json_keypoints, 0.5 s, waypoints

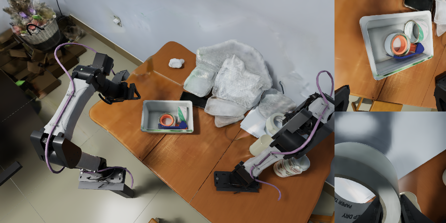R 214 -545 111, -2 6 -100, -98 -21 1, 18. L 278 176 260, 19 -50 -85, -14 -87 48, 87. Camera -165 -4 959, 48 2 -88, 4 -100 0
{"right": {"points": [217.2, -551.6, 231.1, 233.0, -540.7, 111.1, 195.8, -548.9, 111.5]}, "left": {"points": [255.1, 235.9, 361.2, 270.4, 129.8, 285.3, 285.6, 222.5, 234.1]}}

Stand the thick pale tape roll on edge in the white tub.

{"right": {"points": [212.8, -405.4, 304.1, 248.9, -374.5, 193.4, 233.5, -385.6, 187.1]}, "left": {"points": [285.9, 115.3, 365.0, 279.0, -5.6, 316.5, 283.1, 66.4, 244.1]}}
